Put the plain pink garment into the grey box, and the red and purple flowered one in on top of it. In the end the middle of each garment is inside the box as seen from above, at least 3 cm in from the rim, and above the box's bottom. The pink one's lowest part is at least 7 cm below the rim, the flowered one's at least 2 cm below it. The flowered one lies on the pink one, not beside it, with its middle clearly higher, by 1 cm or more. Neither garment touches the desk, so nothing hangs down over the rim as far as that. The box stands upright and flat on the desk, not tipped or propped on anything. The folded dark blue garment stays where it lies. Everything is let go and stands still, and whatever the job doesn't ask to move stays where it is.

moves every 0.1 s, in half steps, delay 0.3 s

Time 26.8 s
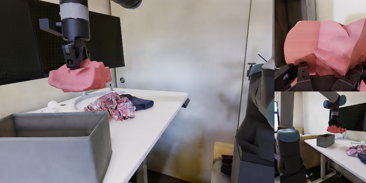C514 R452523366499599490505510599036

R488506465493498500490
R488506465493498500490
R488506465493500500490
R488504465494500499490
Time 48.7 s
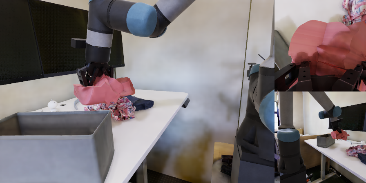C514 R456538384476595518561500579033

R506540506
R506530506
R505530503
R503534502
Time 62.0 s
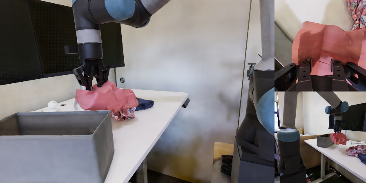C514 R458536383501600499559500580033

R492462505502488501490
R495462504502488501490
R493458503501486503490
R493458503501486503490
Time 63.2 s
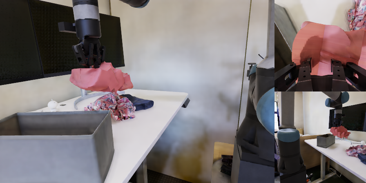C514 R458519383501600499539500592032

R495458504501488503490
R495460504502488504490
R495460504503488502490
R495460504503486502490
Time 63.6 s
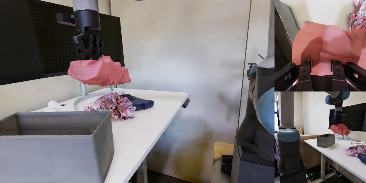C514 R458513383501600499532501595032

R495458504502486501490
R495458504501484503490
R495458504501486503490
R495458504501486503490
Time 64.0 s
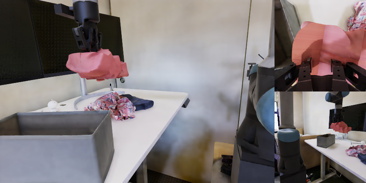C514 R458507383501600500524500597032

R495458504501484503490
R495458504501482503490
R495458504502478504490
R495466504503484502490
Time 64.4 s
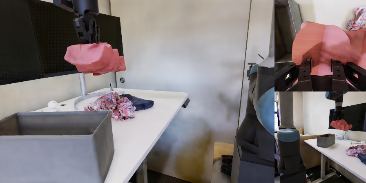C514 R458501383501600499515501599032

R495478504503492502490
R495486504
R496492502
R496492502
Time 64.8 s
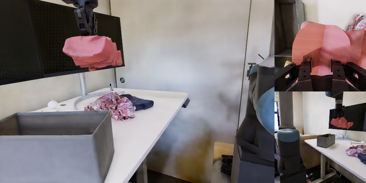C514 R458497383501600500504500600032

R496494502
R495492504
R496494502
R499496502
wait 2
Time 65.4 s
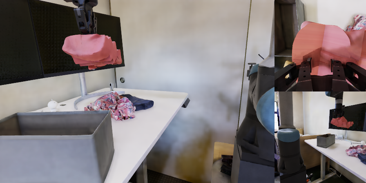C514 R458496384500600500505500600032

hold
hold
hold
hold
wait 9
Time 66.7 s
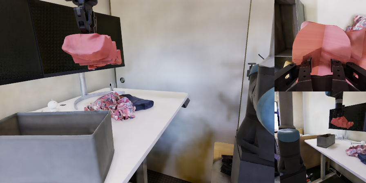C514 R457496384500600500505500600032

hold
hold
hold
hold
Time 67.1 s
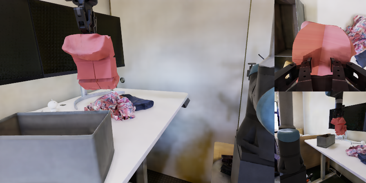C514 R458496384500600500505500600032

hold
hold
hold
hold
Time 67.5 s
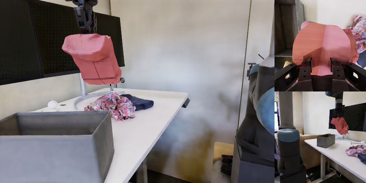C514 R458496384500600500505500600031

hold
hold
hold
hold
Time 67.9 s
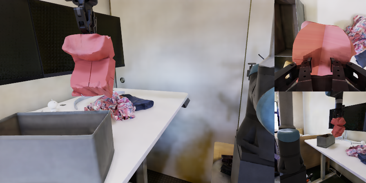C514 R458496384500600500505500600031

hold
hold
hold
hold
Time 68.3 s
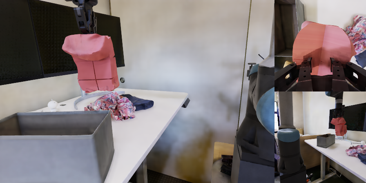C514 R458496384500600500505500600031

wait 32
R495496490
R489492479500498500490
R484490472
R483490471500496500490
R483490471
R483490474500496500490
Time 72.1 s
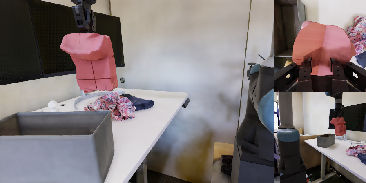C514 R456494381500600500504500600031

R483494474
R483496474498496499490
R481498470
R481496470500496500490
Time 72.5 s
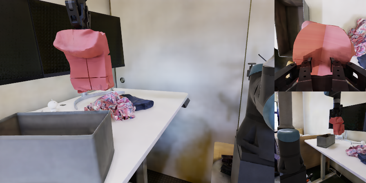C514 R454493376500600500502500600031

R482498468
R482496468500496500490
R483498474
R482498475
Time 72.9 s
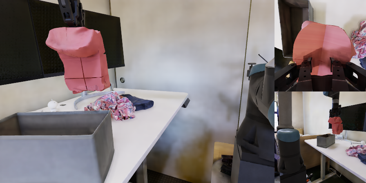C514 R451492371500600500500500600031

R483500474500498500490
R481500470
R482500468500496500490
R481502470
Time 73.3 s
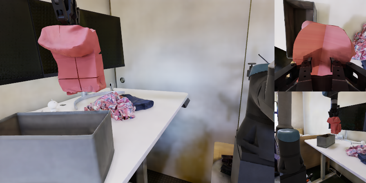C514 R449492366500600500499500600031

R481500470500496500490
R483502474
R483502474500496500490
R483504471
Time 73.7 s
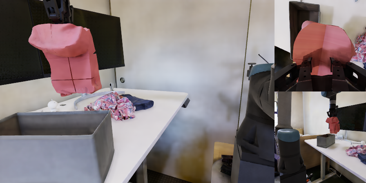C514 R446492361500600500497500600031

R479504469500496500490
R479506469
R481506470500496500490
R485504475
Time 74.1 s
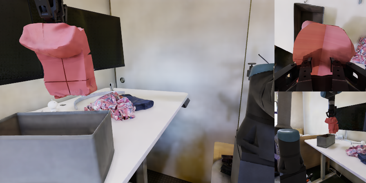C514 R444492356500600500496500600031

R486512477
R485520479
R485526479500498500490
R487526478
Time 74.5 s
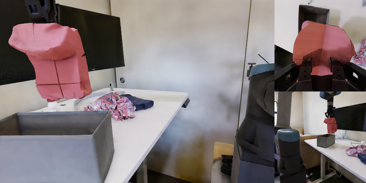C514 R442493352500600500494500600031

R490520485
R493524489
R496530495500498500490
R497536493
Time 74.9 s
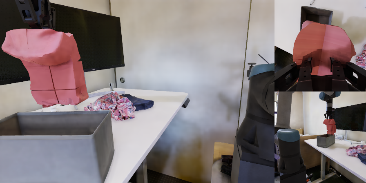C514 R440497349500600500493500600031

R496534495
R497532493
R496530495
R499522495
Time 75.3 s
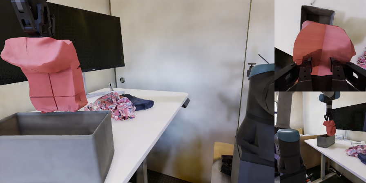C514 R439502348500600500493500600031

R498520496
R498522496
R498522496
R499520497
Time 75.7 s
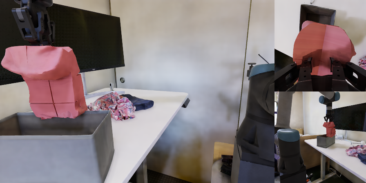C514 R439505348500600500493500600031

R499518497
R499518497
R498518496
R499516497
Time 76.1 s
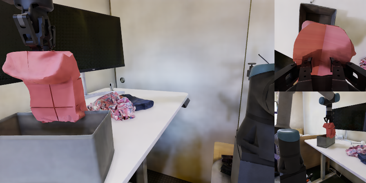C514 R439508348500600500493500600031

R497516498
R498514499
R498512499
R499512497
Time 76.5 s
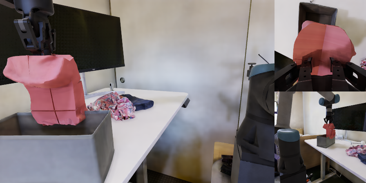C514 R439510348500600500493500600031

R499510497
R498510499
R498510499
R498510499
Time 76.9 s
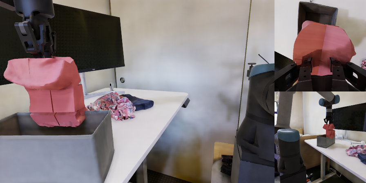C514 R439511348500600500493500600031

R498512499
R498512499
R498512499
R499512497
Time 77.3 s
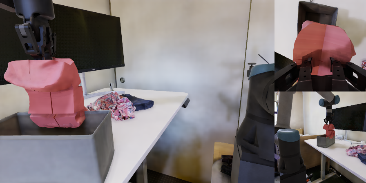C514 R439512348500600500493500600031

R498512499
R498512499
R498508499
R499506497
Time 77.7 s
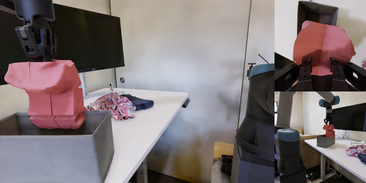C514 R439513348500600500493500600031

R498506499
R498506499
hold
hold
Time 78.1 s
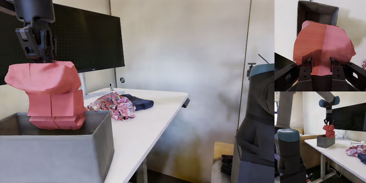C514 R439514348500600500493500600031

hold
R500500493
R499500490
R500500488
R499500490
R499498490
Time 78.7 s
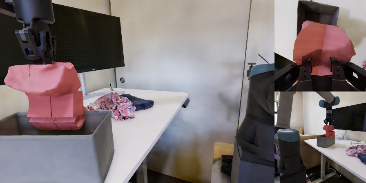C514 R439514347500600500492500600030

R499498490
R500498493
R500498493
R499498495
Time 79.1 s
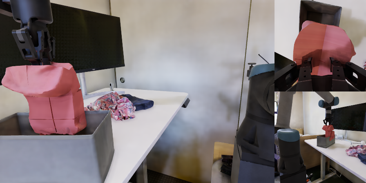C514 R439515345500600500492500600030

R497500493
R499500495
R499500495
R499498495
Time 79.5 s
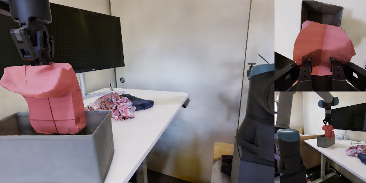C514 R439515344500600500492500600030

R497498493
R500498493
R499498495
R499498495
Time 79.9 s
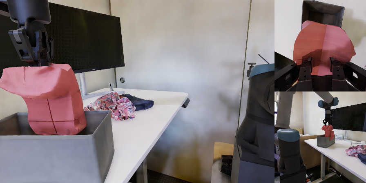C514 R439515343500600500492500600030

R497498493
R497498493
R498498496
hold
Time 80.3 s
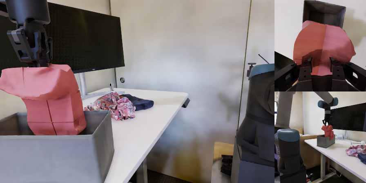C514 R439515342500600500492500600030

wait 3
R499510502
R501522503
R501532505
R501534505
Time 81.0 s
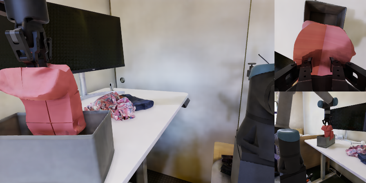C514 R439515342500600500492500600030

R501526505
R502528508
R503530511
R503536514
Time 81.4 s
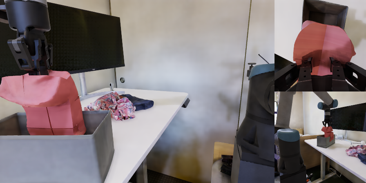C514 R438521342500600500492500600030

R503528511
R503522499
R503518490
R502518485
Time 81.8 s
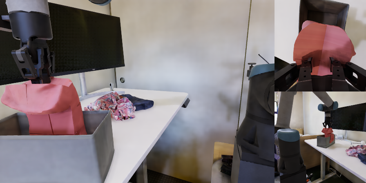C514 R438525343500600500492500600030

R503516488
R503516488
R503514488
R503514488
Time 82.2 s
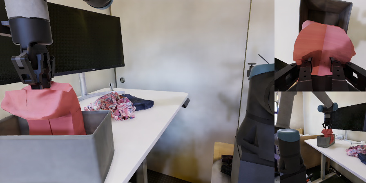C514 R438527341500600500492500600030

R503512488
R502510489
R502510489
R502510492
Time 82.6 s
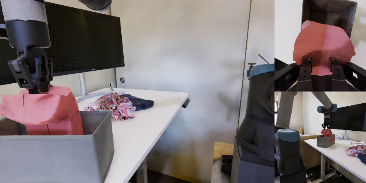C514 R438529339500600500492500600030

R502508492
R503508495
R503508495
R503510495
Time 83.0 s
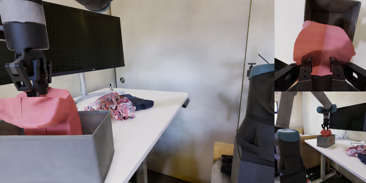C514 R438530338500600500492500600030

R503510495
R503510495
R503510495
R503510495
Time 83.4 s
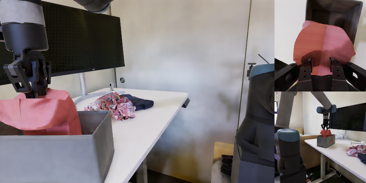C514 R438530337499600500492500600030

R503510495
R505508496
R505510496
R505508496
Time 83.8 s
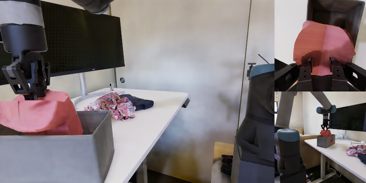C514 R438531336499600500492500600030

R503508495
R503508495
R503508495
R504506498
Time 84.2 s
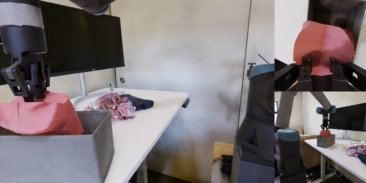C514 R438532335499600500492500600030

R504504500
R504504500
R504504500
R502504501
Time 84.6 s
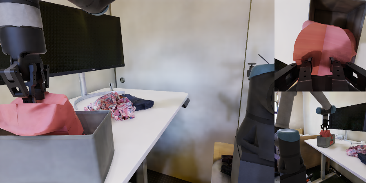C514 R438532335500600500492500600030

R502502501
hold
hold
hold
hold
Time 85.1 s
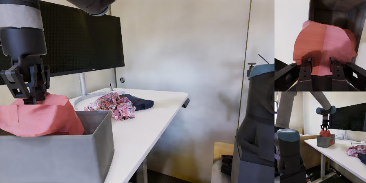C514 R438533335500600500492500600030

R500510500496500500490
R500518500491500499490
R500524500489500498490
R499522502491500499490
R502518501494500499490
R502518501494500499490
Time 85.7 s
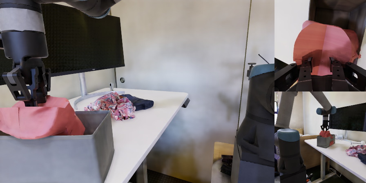C514 R438535335500600496492504600030

R502518501494500499490
R499520502493500500490
R499518502493500500490
R499516502494500499490
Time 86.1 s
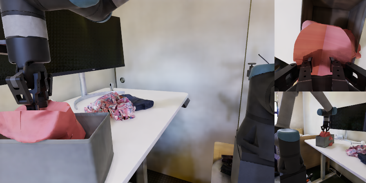C514 R438538335501600492492508599030

R499514502494500499490
R499512502
R499510502
R499508502496500500490
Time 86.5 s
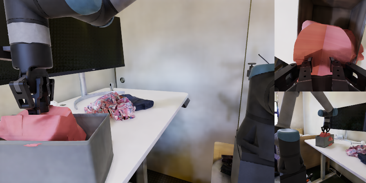C514 R439540335501599488492512599030

R499508502
R499508502
R499510502497500501490
R499510502
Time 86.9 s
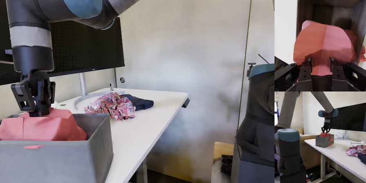C514 R438541335501599485492515599030

R499508502496500500490
R499508502
R499508502496500500490
R499508502
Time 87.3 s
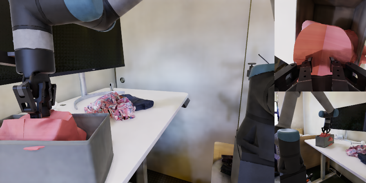C514 R439543335501599484492516598030

R499506502496500500490
R499506502
R497508501
R497508501497500501490
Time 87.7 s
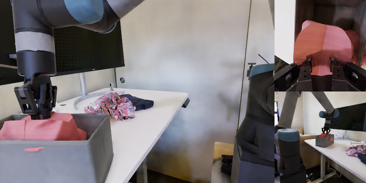C514 R439544336501598482492518598030

R497506501
hold
hold
hold
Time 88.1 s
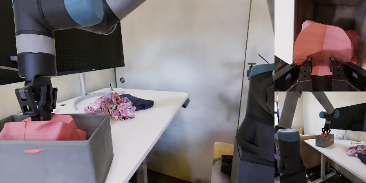C514 R439545336501598480492520598030

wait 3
R499500502498500499517
R499500502498500499517
R500498500500500500517
R500498500500500500510
